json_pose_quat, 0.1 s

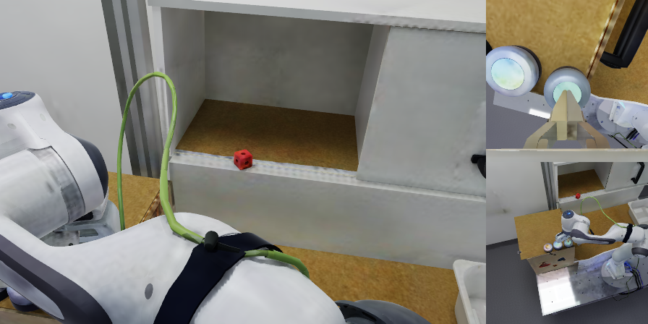R 444 -152 266, 0 -1 -100, -95 -32 0, 0. Camera 85 232 816, 15 -81 -56, -98 -19 1
{"arm": {"position": [0.444, -0.152, 0.266], "rotation": [0.005, 0.811, -0.585, 0.004], "gripper": 0.000}}

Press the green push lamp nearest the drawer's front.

{"arm": {"position": [0.444, -0.150, 0.313], "rotation": [-0.002, 0.809, -0.588, -0.002]}}
